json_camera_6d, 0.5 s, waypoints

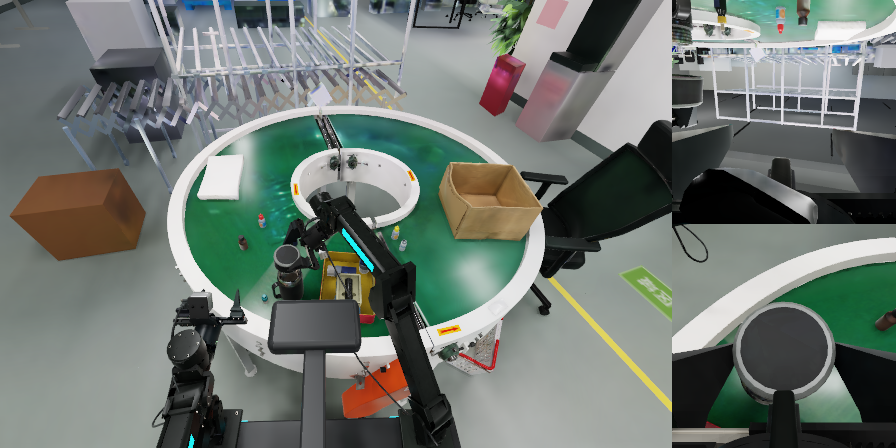R -141 96 844, -75 57 34, -32 -75 58, 79. L -299 180 743, -2 -68 73, -100 0 -3, 83. Camera 870, 3 -69 -72
{"right": {"position": [-0.141, 0.096, 0.844], "rotation": [-0.584, -0.322, -0.745, -0.318, -0.753, 0.576], "gripper": 0.079}, "left": {"position": [-0.299, 0.180, 0.743], "rotation": [-0.020, 0.734, 0.679, -1.000, -0.003, -0.026], "gripper": 0.083}}

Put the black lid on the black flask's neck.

{"right": {"position": [-0.142, 0.119, 0.857], "rotation": [-0.649, -0.367, -0.667, -0.276, -0.703, 0.656], "gripper": 0.063}, "left": {"position": [-0.301, 0.181, 0.745], "rotation": [-0.017, 0.736, 0.676, -0.999, 0.006, -0.031], "gripper": 0.084}}
